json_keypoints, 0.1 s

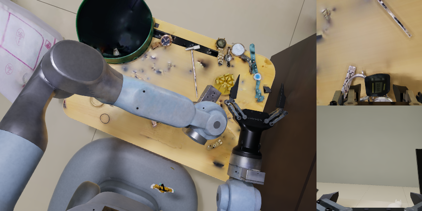R 475 -188 350, 98 19 3, 19 -98 1, 103. L 354 -36 35, 6 25 -97, -22 -94 -25, 48. Camera 293 9 1056, 4 1 -100, 37 -93 1
{"right": {"points": [357.3, -210.5, 345.9, 463.8, -127.6, 349.1, 486.6, -248.9, 350.2]}, "left": {"points": [346.9, -65.9, 150.9, 346.0, -68.6, 26.2, 361.2, -4.2, 43.5]}}

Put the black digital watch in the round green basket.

{"right": {"points": [357.2, -210.6, 346.1, 463.6, -127.8, 349.2, 486.5, -249.0, 350.3]}, "left": {"points": [346.3, -64.7, 144.0, 345.1, -68.0, 19.1, 360.9, -2.6, 36.6]}}
